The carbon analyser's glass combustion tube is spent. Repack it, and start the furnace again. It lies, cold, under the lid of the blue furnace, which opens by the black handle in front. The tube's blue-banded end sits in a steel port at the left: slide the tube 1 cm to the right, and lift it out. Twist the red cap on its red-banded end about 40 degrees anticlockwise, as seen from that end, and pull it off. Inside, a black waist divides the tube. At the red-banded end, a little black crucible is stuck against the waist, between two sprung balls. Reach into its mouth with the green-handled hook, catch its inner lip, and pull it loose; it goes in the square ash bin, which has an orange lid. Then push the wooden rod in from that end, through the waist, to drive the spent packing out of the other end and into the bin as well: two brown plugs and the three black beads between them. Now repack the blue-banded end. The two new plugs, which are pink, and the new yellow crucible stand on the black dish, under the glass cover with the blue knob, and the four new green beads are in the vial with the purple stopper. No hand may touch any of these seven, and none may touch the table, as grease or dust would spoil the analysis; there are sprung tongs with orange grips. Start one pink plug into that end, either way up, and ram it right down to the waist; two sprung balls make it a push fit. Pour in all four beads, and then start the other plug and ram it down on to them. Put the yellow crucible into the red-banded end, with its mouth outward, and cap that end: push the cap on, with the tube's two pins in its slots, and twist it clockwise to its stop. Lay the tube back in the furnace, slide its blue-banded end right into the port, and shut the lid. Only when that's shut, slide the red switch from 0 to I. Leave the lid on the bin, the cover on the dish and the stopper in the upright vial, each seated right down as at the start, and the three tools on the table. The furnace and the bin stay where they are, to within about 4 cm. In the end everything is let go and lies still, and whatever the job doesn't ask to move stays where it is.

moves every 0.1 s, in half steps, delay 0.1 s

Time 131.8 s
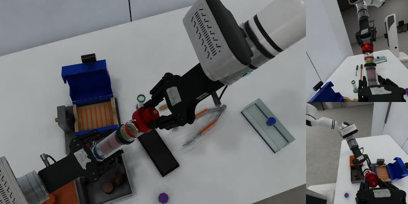C566 R497611292435573480476506597026e601546290 L481632287578526557552523418034e436585198

R491512496
R494510500
R494508500
R490508498
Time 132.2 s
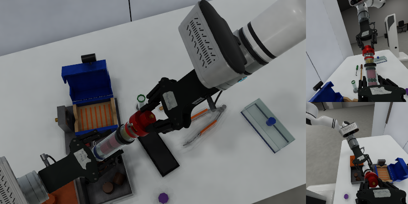C566 R496613291435573479475505597026e600548290 L481632287578526557552523418034e436585198

R492508499
R492506499
R492506499
R494504498
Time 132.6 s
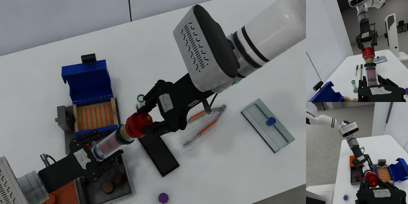C566 R494615291435573479475505597026e599549290 L481632287578526557552523418034e436585198

hold
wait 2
R500500500491514496490
R500500500479526494490
R500498500469534492490
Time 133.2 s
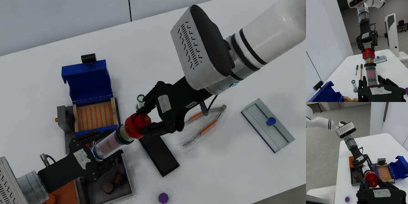C566 R494615291435573480482511598026e598549291 L481632287578527557552523418034e436585198

R500498500461544489490
R500498500460546486490
R500498500460546486490
R500498500468536489490
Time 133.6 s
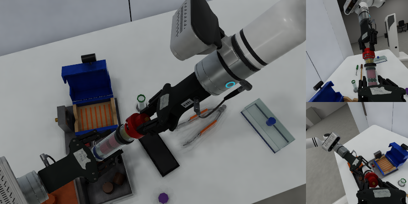C566 R494615291435573480516539591026e598547291 L481632287578526557552523418034e436585198

R500500500475528492490
R499500502486516497519
R499498502496506500519
R500498500500502500514
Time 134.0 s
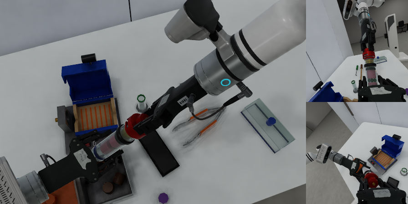C566 R494615291435573480533550580036e598545291 L481631287578526557552523418034e436585198

R502500501
hold
hold
hold
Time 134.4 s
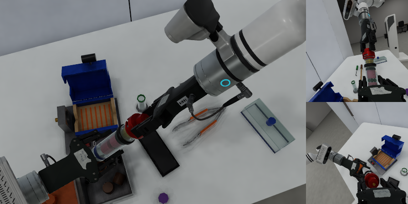C566 R494615291435573481533550580044e599545291 L481631287578526557552523418034e436585198

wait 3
R514486503
R527470507
R558478517507490499493
R586494522516480498493
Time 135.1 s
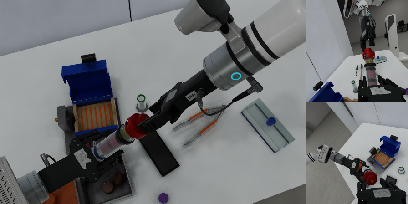C566 R498612292436574480532549581043e602543291 L481632287578526557552523418034e436585198

R602528526522476494495 L494502510499500508490
R604550527525470493500 L487504521497500518490
R607560524523466492500 L473504539494500536490
R604560525523466492500 L466506553492502551490
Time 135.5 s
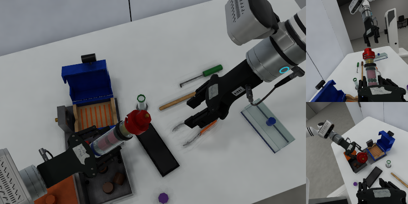C566 R518618296443579480513533593037e611543287 L479633290575535556550525417034e434583199

R604560525523466492500 L459502563493506555490
R604558525523466492500 L459502563490508556490
R605558523520466493500 L457502564490510556490
R604560521518464492500 L458500565488514556490
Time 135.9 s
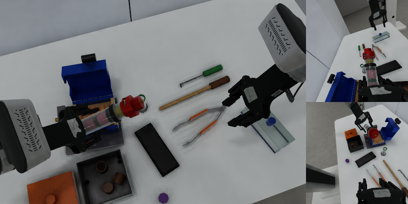C566 R540630301453586480487516598037e616546283 L471636301557566549537533413034e425574208

R604562521516464492500 L463528559489512547490
R602560520516462492500 L468554552491512539490
R600562519516464493500 L483564526492506520490
R598562518514464493500 L496552509
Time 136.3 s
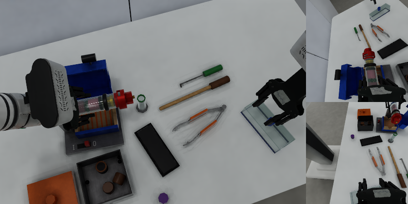C566 R561642306463591480459503591037e617549281 L463643311537584539518535408034e425566226

R567556510507478494500 L498532499
R530546506503492497500 L500512500
R506526500
R500510500
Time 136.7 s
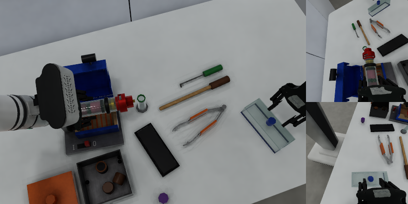C566 R573652308469593480446500584037e616553280 L463648311536585538518534408034e428567228

hold
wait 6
R495516496 L498514499503500499490
R492532493 L498530499
R490530492 L497540497
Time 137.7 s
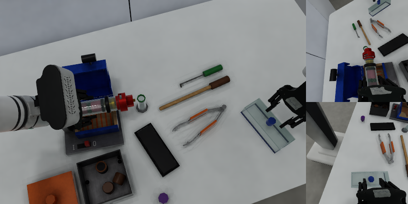C566 R572655308469593480446499584037e615554280 L463650312536584540517536408034e429568228

R496520494 L500536500
R497510497500500500471 L502526501
R501504498500500500471 L502516501
R501500498498500499483 L496508498
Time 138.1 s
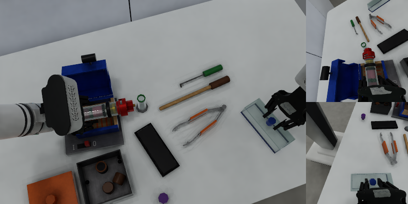C566 R571658307469593480446500584022e614557280 L463656312536584539518535408034e431570228

R501500498498500499491 L493502497
R501500498500500500491 L487502495
R501500498499500502491 L483502495
R501478498 L483502495
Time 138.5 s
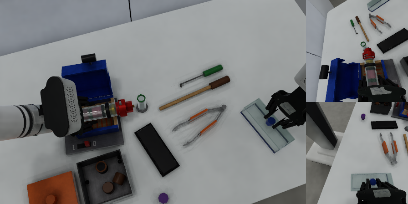C566 R571658307469593480446500584018e614556280 L462657312537584540518536408034e431571228

R500456500 L486502497
R469440496 L491502496
R441438491 L493500497
R404460482 L494500498500500500514
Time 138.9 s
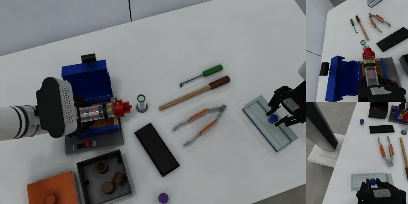C566 R568650306469593479447501585018e615553281 L461657311537584540518535408034e431570228

R384486477 L494502498500500500512
R372498470 L494502498500500500509
R374498470 L497502497
R375498473
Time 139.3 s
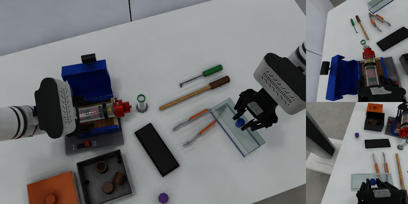C566 R545647301469593480447501585018e608552285 L460657311537584540518536408044e431570228

R375498473
R375498473502496501490
R377500474
R378502472
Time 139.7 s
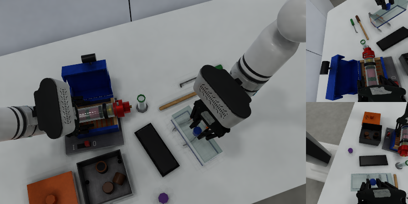C566 R520647296469593480447500585018e591555290 L460657311537584540518536408044e431571228

R379504473
R422520484
R464534492
R496528500
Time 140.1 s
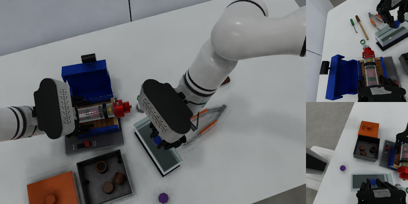C566 R501650292469593480446500584018e574557290 L460657311537584540518536408044e431571228

R496508498
R497498501
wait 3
R498508499 L492484493
R498518499499498502490 L487468484
